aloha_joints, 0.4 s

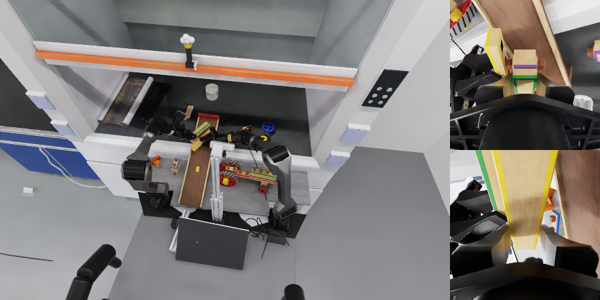R joints 38 112 -72 -85 -55 -25, 266 133 115, -8 95 -29, -8 -29 -95, 31. L joints 7 70 -51 -44 58 52, 280 196 134, 43 -54 -72, 53 80 -28, 31. Camera -461 -101 1108, 57 10 -82, 17 -98 1
[0.114, 1.227, -0.886, -0.765, 1.010, 0.899, 0.36, 0.665, 1.961, -1.261, -1.489, -0.961, -0.434, 0.36]

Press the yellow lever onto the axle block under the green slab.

[0.119, 1.230, -0.890, -0.766, 1.002, 0.897, 0.18, 0.647, 1.919, -1.218, -1.490, -0.975, -0.446, 0.18]
